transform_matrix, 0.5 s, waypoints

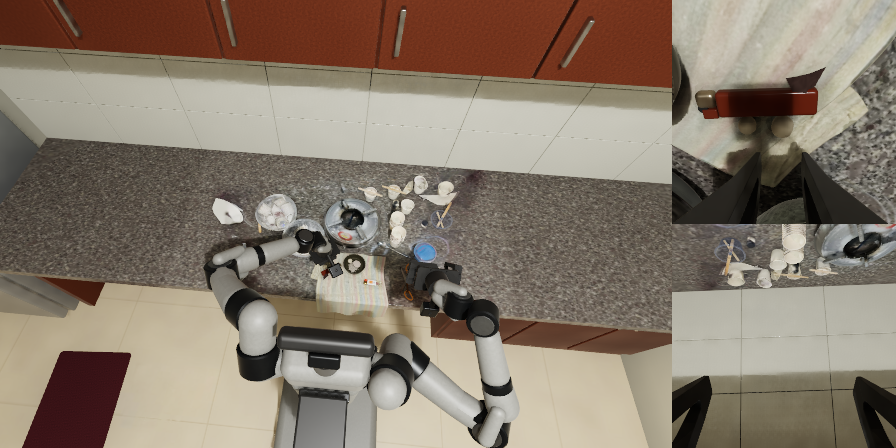R 278 -257 406, 79 1 -61, 2 100 4, 89. L 422 54 56, 0 1 -100, -54 84 1, 25. Camera -149 -26 1298, 51 3 -86, 8 -100 1
right matrix: -0.612 0.020 0.791 0.278 0.045 0.999 0.009 -0.257 -0.790 0.041 -0.612 0.406; gripper: 0.089
left matrix: -0.840 -0.542 0.000 0.422 -0.542 0.840 0.008 0.054 -0.005 0.007 -1.000 0.056; gripper: 0.025

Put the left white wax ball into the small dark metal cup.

left matrix: -0.841 -0.541 -0.004 0.419 -0.541 0.841 0.010 0.054 -0.002 0.011 -1.000 0.021; gripper: 0.024
